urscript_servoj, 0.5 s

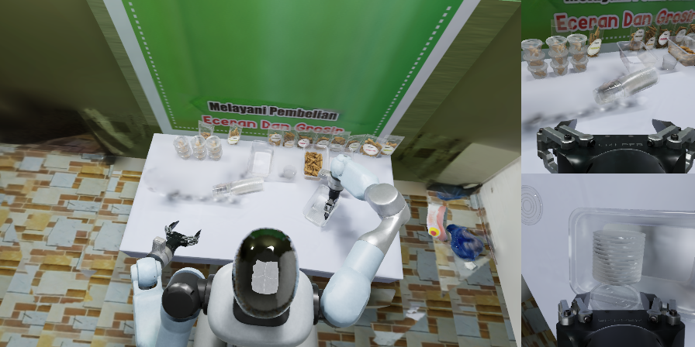R joints 31 59 -103 59 47 -39 -67, 460 -298 82, -37 -1 -93, 83 -44 -33, 71. L joints 108 -79 -71 -135 -17 33 42, 299 318 229, 78 -25 -57, -28 -96 4, 104. Camera -90 11 1477, 47 2 -88, 8 -100 2
servoj([0.5394, 1.0285, -1.8056, 1.0264, 0.8264, -0.6891, -1.1640]) # right
rq_move(81) # right
servoj([1.8836, -1.3724, -1.2463, -2.3585, -0.2903, 0.5840, 0.7393]) # left
rq_move(0) # left

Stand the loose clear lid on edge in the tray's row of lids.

servoj([0.5110, 1.0716, -1.8655, 0.9994, 0.9207, -0.6582, -1.0986]) # right
rq_move(98) # right
